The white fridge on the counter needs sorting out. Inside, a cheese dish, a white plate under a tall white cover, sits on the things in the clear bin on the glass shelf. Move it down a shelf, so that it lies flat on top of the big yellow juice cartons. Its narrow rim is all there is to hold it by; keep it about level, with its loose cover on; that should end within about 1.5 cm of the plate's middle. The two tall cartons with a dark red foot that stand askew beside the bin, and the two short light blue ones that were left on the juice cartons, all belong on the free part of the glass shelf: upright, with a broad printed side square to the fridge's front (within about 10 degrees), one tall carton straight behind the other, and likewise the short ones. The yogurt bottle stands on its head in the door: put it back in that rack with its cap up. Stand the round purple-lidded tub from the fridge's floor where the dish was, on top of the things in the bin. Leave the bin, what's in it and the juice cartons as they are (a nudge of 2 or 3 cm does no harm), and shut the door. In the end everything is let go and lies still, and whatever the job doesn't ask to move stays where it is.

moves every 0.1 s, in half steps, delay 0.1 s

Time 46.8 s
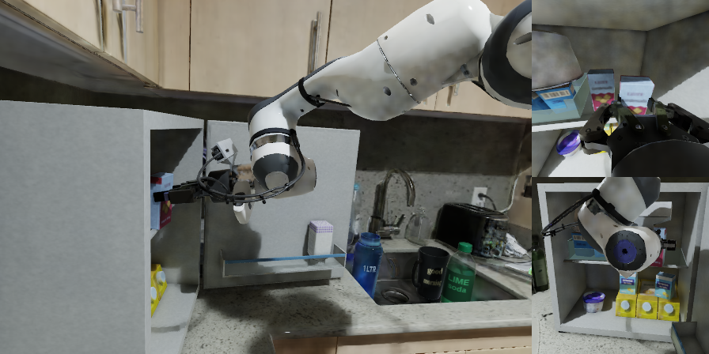C510 R442541411402519504503499600057e579475337

R536460401498476504490
R518462425498482504490
R500466444498488504490
R486468460500490504490
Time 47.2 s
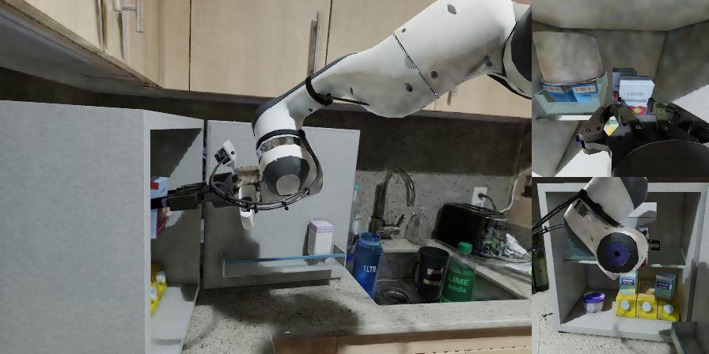C510 R443541400402519494494499600057e582473335

R477470472500492502490
R474472481
R469474489
R468476495
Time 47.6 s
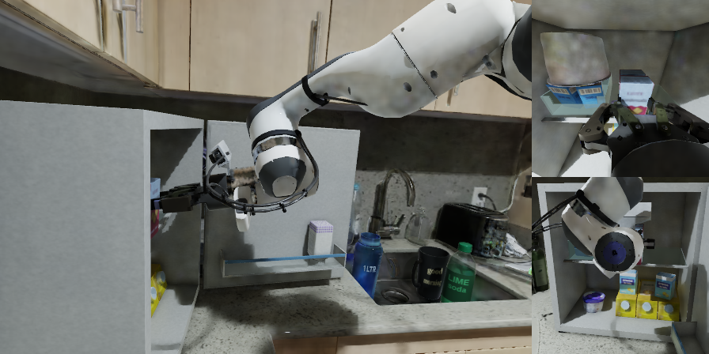C510 R440541397402518492492499600057e581473335

R468478497
R472480499
R478484500
R480490500
